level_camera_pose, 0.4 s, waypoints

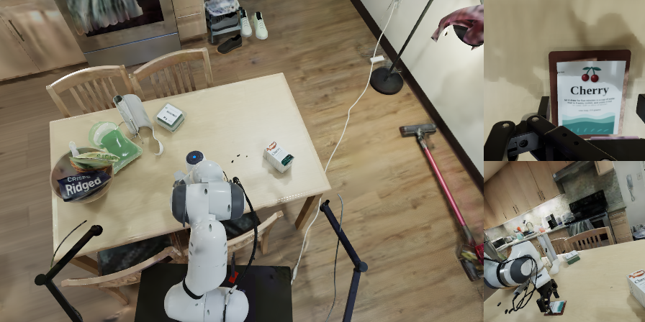R -175 1575 646, 0 100 0, -41 0 91, 88. Camera 1589, 1 89 46, 100 -1 0
R456894412500600500459500591088

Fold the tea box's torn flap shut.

R471872414500600500474500596088
